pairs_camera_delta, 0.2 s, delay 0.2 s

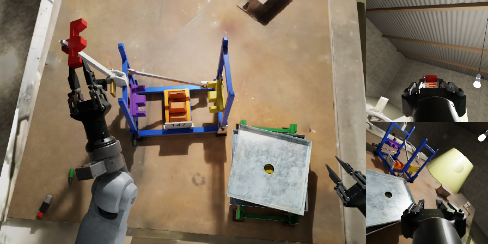R 406 111 941, -42 -71 56, 57 -69 -45, 31. L -231 -124 760, -25 -96 -14, 92 -19 -34, 32. Camera 1149, 0 -32 -95

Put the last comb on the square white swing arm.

R: position x=+0 y=+0 z=+0 rotation rx=+0.1 ry=-0.1 rz=+0.0 grip=-1 | L: position x=+0 y=+0 z=+0 rotation rx=+0.2 ry=+0.4 rz=+0.3 grip=+20
